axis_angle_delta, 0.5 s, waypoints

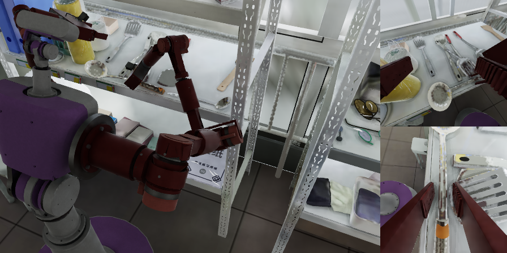R 563 42 20, 13 61 -78, 99 1 17, 27. L 578 179 204, 78 -26 -57, -35 -94 -5, 92. Base. Head 0 46. Camera -344 -620 867, 64 28 -71, 40 -92 0

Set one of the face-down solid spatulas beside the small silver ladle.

right position: -1.1 1.6 4.4; rotation: 0.40 -0.38 0.83 0.6; gripper: 4.4
left position: 0.0 0.0 0.0; rotation: -0.71 -0.56 -0.42 0.1
base: 0.0 0.0 0.0
head: 0.0 -0.1
